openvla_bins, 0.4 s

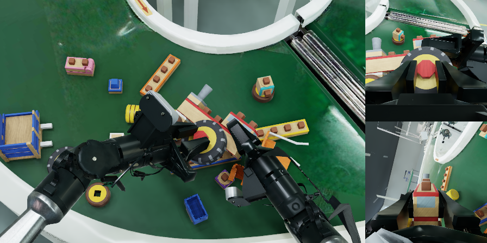R 101 11 945, -49 -73 47, 35 33 88, 31. L 30 26 875, 77 -16 62, 56 63 -54, 24. Camera 1019, 0 -43 -90

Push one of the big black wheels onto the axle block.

128 126 125 130 126 129 0 128 130 131 136 125 126 0
